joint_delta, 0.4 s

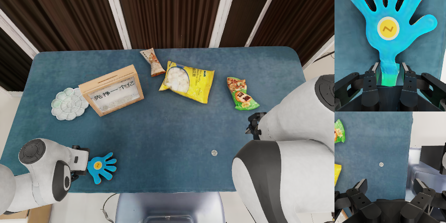R joints 1 -41 1 -152 0 113 44, 339 -240 330, 3 -1 -100, -100 -4 -3, 85. L joints 17 11 0 -163 5 176 60, 350 351 25, 4 2 -100, -100 5 -4, 38. Camera 210 -23 892, 39 2 -92, -1 -100 -2

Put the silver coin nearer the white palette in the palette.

L497499501503501495499514
